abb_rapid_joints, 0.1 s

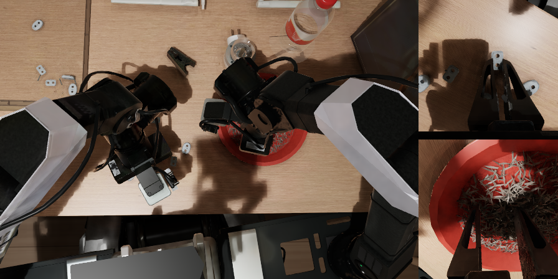R joints 33 113 -52 24 -2 -38, 240 -179 21, -2 1 -100, 94 -34 -2, 31. L joints -49 135 -86 44 -21 111, 179 16 19, -47 -19 -87, -37 93 0, 8. Camera 149 -19 850, 10 -9 -99, -14 -99 8
T_ROB_R: MoveAbsJ [32.9,113.3,-52.4,23.6,-2.3,-37.6], vmax, fine, tool0;
T_ROB_R: g_MoveTo 31.4;
T_ROB_L: MoveAbsJ [-48.6,135.4,-85.7,44.1,-21.3,110.9], vmax, fine, tool0;
T_ROB_L: g_MoveTo 8.1;

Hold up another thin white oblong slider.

T_ROB_R: MoveAbsJ [32.5,114.6,-51.2,21.6,-1.7,-38.2], vmax, fine, tool0;
T_ROB_R: g_MoveTo 32.0;
T_ROB_L: g_MoveTo 3.4;
